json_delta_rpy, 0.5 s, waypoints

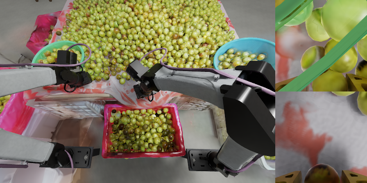R 302 -21 394, 23 8 -97, 36 -93 1, 37. L 367 304 394, 42 6 -91, 38 -92 11, 34. Camera 55 -1 940, 42 2 -91, 2 -100 -2

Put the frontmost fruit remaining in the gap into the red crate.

{"right": {"position": {"x": -2.1, "y": -1.6, "z": 3.2}, "rotation": {"roll": 0.1, "pitch": -0.1, "yaw": -0.1}, "grip": 0.27}, "left": {"position": {"x": -2.7, "y": -0.4, "z": 6.6}, "rotation": {"roll": -0.3, "pitch": 0.3, "yaw": -0.8}, "grip": 0.25}}
